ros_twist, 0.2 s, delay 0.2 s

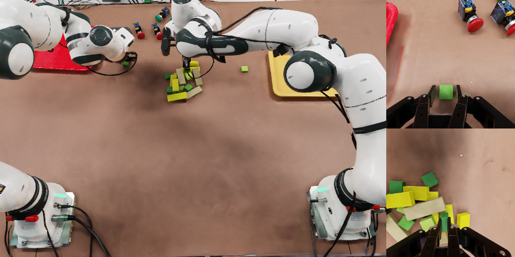R 561 7 44, -1 1 -100, 100 -4 -1, 14. L 615 289 22, 43 1 -90, 2 -100 0, 43. Camera -179 -14 1016, 41 0 -91, -2 -100 -1

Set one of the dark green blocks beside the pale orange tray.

right_twist: {linear: {x: 0.000, y: 0.000, z: 0.000}, angular: {x: 0.00, y: 0.00, z: 0.00}}
right_gripper: {position: 0.000}
left_twist: {linear: {x: 0.000, y: 0.000, z: 0.000}, angular: {x: 0.00, y: 0.00, z: 0.00}}
left_gripper: {position: 0.043}
